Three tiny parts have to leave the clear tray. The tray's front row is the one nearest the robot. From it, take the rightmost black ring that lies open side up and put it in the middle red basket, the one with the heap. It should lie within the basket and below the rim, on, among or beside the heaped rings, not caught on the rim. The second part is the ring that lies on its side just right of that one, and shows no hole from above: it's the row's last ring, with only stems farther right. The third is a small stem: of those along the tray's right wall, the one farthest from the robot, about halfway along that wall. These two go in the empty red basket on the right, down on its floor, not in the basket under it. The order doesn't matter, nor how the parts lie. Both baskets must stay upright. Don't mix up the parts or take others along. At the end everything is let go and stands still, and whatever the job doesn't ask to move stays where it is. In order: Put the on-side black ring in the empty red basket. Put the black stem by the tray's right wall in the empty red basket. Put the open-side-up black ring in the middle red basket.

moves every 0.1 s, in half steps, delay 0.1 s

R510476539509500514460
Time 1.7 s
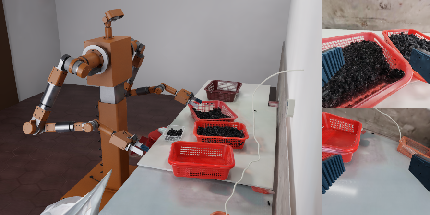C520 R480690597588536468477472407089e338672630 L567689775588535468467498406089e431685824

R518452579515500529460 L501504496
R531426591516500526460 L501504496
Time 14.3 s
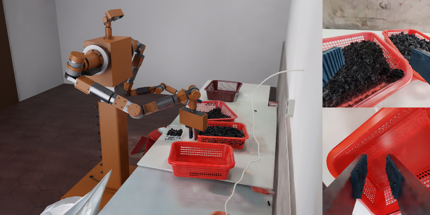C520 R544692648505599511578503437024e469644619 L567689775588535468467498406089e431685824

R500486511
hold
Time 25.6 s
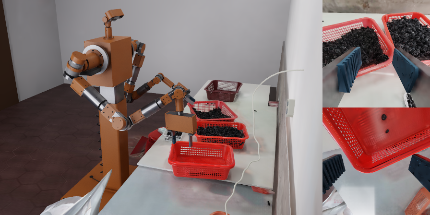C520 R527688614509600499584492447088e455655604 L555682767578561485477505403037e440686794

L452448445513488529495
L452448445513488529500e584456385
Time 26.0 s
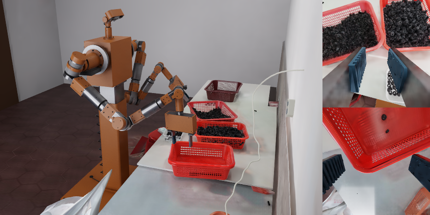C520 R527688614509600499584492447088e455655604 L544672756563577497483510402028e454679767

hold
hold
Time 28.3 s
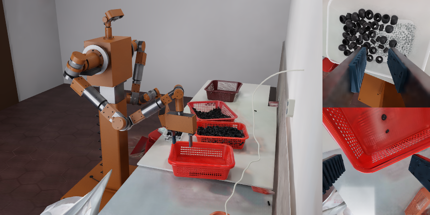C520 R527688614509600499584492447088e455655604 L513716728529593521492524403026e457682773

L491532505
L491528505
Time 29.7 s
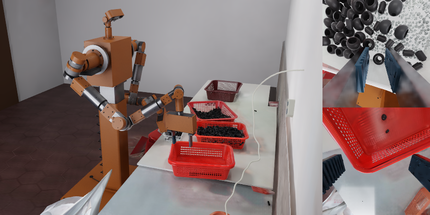C520 R527688614509600499584492447088e455655604 L511727730530593521492524403021e453684778

hold
hold
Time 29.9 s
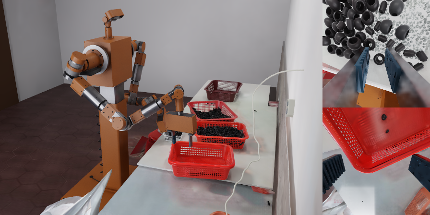C520 R527688614509600499584492447088e455655604 L511727730530593521492524403021e452684778

L502504499
L501510497
L502508499
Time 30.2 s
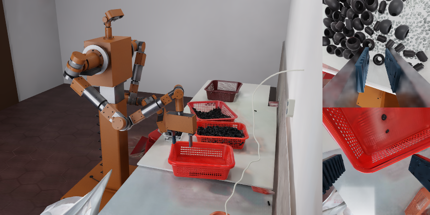C520 R527688614509600499584492447088e455655604 L511727730530593521492524403021e452684778

hold
L503504501
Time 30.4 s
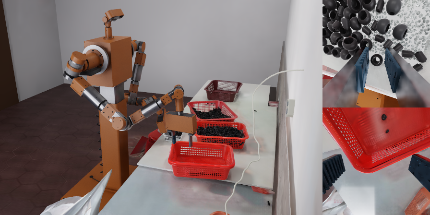C520 R527688614509600499584492447088e455655604 L511728729530593521492524403021e452684778

L503506501
L503506501
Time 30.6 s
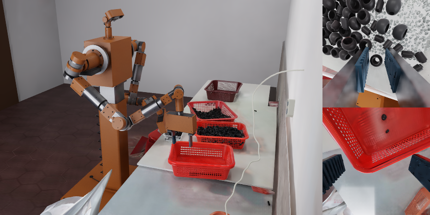C520 R527688614509600499584492447088e455655604 L511728729530593520492524403021e452684778

L500500500
L500500500
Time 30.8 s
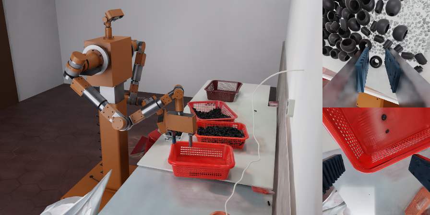C520 R527688614509600499584492447088e455655604 L511728729530593520492524403021e452684778

hold
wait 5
L500500500500500500492
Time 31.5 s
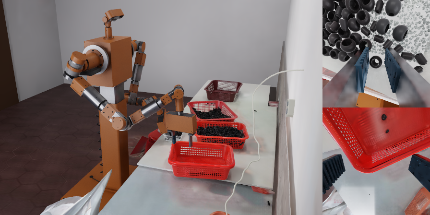C520 R527688614509600499584492447088e455655604 L511729729530593520492524403021e452684778

L500500500500500500492
L500500500500500500495
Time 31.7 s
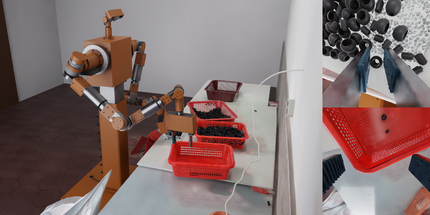C520 R527688614509600499584492447088e455655604 L511729729530593520492524403017e452684778

hold
hold
L500500500500500500506
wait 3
L502482499
L504466499
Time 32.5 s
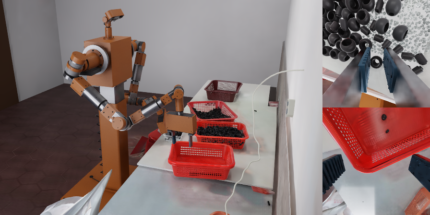C520 R527688614509600499584492447088e455655604 L511728729530593521492524403017e452684778

L518440496
L530422494498502501500
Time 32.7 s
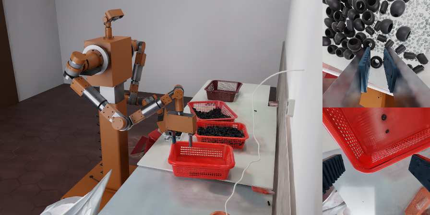C520 R527688614509600499584492447088e455655604 L511725731529593522492525403017e453684777

L557428488494504502500
L577442485492506503500
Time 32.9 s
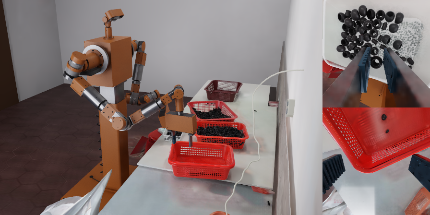C520 R527688614509600499584492447088e455655604 L515717730529594520491524403017e458682774

L586444486494506500500
L587444488494506500500
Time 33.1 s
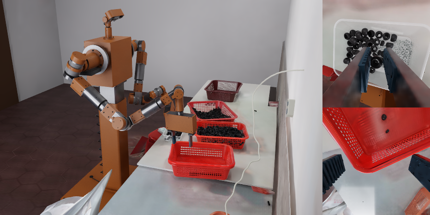C520 R527688614509600499584492447088e455655604 L524711728528594517488521403017e465680771

L587444488492506503500
L587444488492506503500e588466485
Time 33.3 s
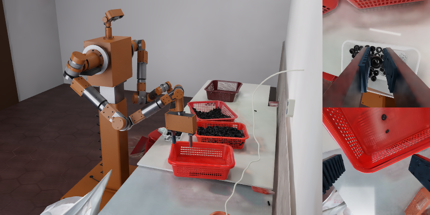C520 R527688614509600499584492447088e455655604 L533706727528595514485519403017e473677768

L587444488494506502500e589462487
L590444489494506502500
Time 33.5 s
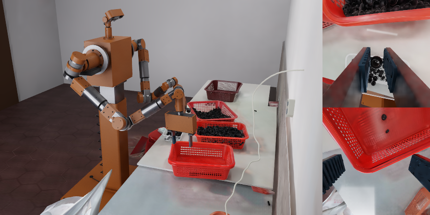C520 R527688614509600499584492447088e455655604 L541700724526596510482515403017e481674766

L587444488492506503500
L587444488494506502500
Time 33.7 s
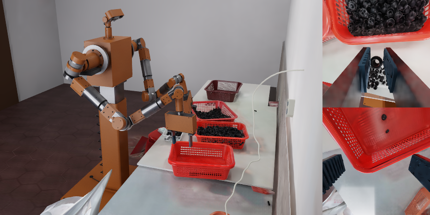C520 R527688614509600499584492447088e455655604 L550695723525597508480513403017e489669764

L553466494
L516488498
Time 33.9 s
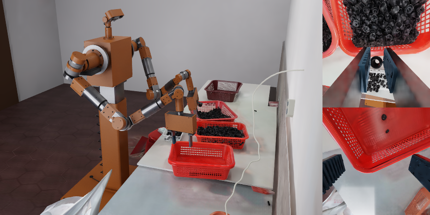C520 R527688614509600499584492447088e455655604 L558689722525597505478511403017e496665763

hold
hold
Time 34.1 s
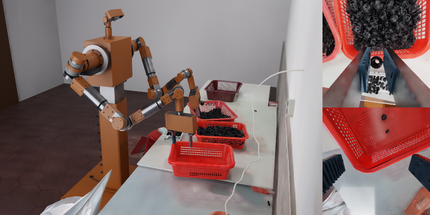C520 R527688614509600499584492447088e455655604 L560688722525597505479510403017e497664763

hold
L509514497498502501500e502502506
L533548490496506501500e507504514
L556584490497508503500e515504524
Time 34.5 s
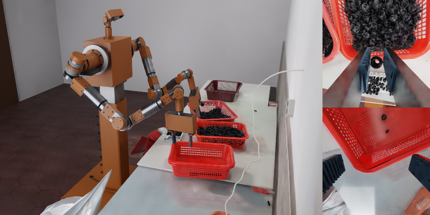C520 R527688614509600499584492447088e455655604 L561691721525597504476510403017e498664763

L563604496495506504500e519504529
L555598504495504504500e517504528
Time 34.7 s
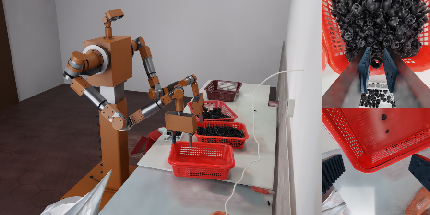C520 R527688614509600499584492447088e455655604 L567702720524597501473508404017e499665766

L532566507497502503500e513502519
L512526504e505500509
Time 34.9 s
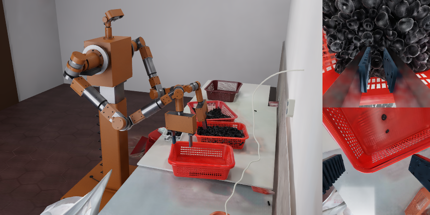C520 R527688614509600499584492447088e455655604 L572712720522598500472506404017e500665769

L503504501
hold
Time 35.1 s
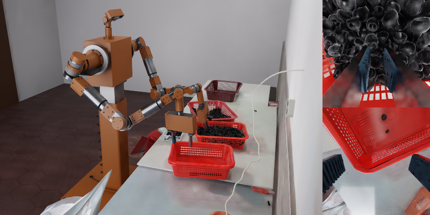C520 R527688614509600499584492447088e455655604 L573714722522598500472506404017e501665770

hold
hold
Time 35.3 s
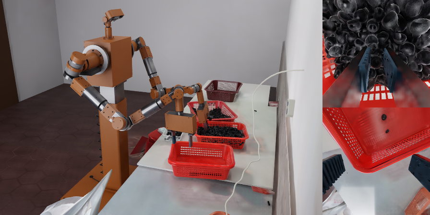C520 R527688614509600499584492447088e455655604 L573714722522598500472506404017e501665770

hold
L500498500500500500540
L500496500500500500540
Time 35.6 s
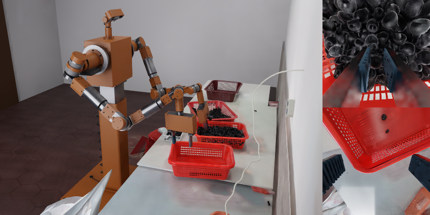C520 R527688614509600499584492447088e455655604 L573714722522598500472506404021e501665770

L500474500500500500540
L500454500500500500540
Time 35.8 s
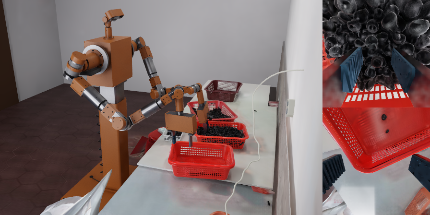C520 R527688614509600499584492447088e455655604 L573713721522598500472506404044e501665770

L502432510498500501538
L497418522500500500525
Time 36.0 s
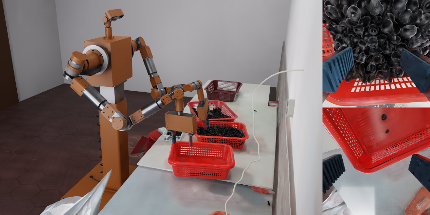C520 R527688614509600499584492447088e455655604 L573707722522598500472506404069e503664769

L496420542499500498513
L493428558
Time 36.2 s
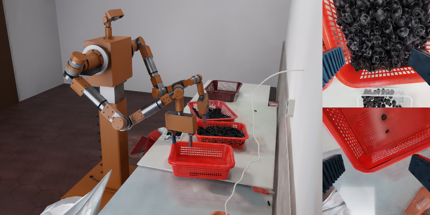C520 R527688614509600499584492447088e455655604 L572698724521598499471505404087e504663769

L497462539
L501492508
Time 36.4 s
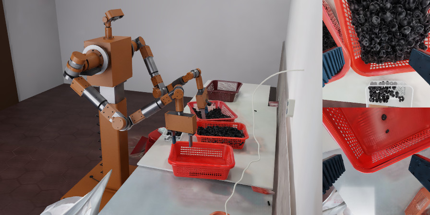C520 R527688614509600499584492447088e455655604 L572691730522598499472505404088e505663770

hold
hold
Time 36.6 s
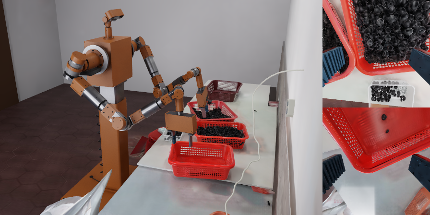C520 R527688614509600499584492447088e455655604 L572690731522597499472506404088e506663771

hold
hold
